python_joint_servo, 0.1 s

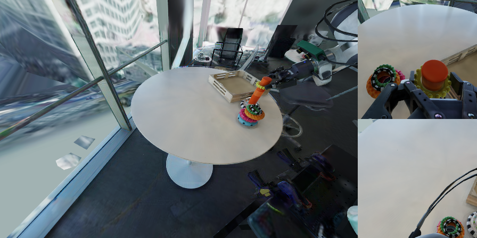R joints -16 13 -15 -130 75 119 47, 552 -119 165, 51 65 -57, 78 -62 -1, 66. Camera 279 510 466, 60 -34 -72, -47 -88 2
arm.servo_j([-0.279, 0.223, -0.260, -2.265, 1.301, 2.069, 0.815])
arm.gripper.move(0.066)

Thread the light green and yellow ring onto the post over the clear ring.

arm.servo_j([-0.282, 0.344, -0.244, -2.218, 1.376, 2.101, 0.740])
arm.gripper.move(0.051)
